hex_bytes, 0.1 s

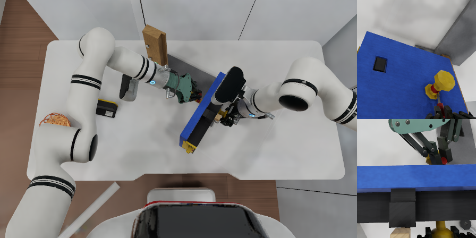R 160 686 194, -18 98 12, 51 -1 86, 34. L 63 644 248, 74 67 -7, 8 1 100, 9. Camera 872, 1 97 25, 100 -1 0

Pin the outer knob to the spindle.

800800800800800800FFF80A7FE810800800800FFF
